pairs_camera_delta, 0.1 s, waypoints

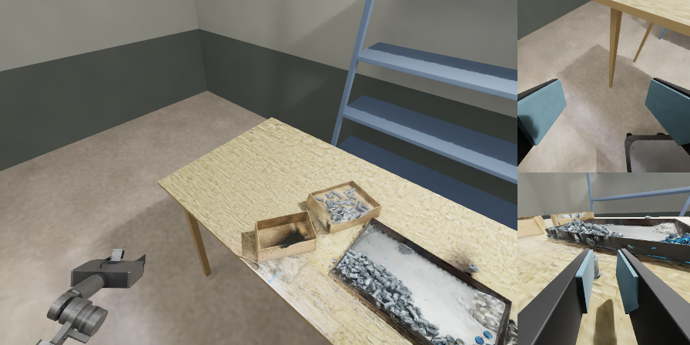R 381 491 578, 28 -50 82, 95 25 -18, 22. L -420 282 793, -4 1 100, 100 4 3, 82. Base. Camera 795, 0 -74 -67

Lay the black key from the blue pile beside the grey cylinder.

R: position x=+16 y=+2 z=-6 rotation rx=-8.2 ry=-0.1 rz=+7.8 grip=-6 | L: position x=+0 y=+0 z=+0 rotation rx=+0.0 ry=-0.2 rz=-0.1 | base forward=+0 left=+0 turn_left=-0.1
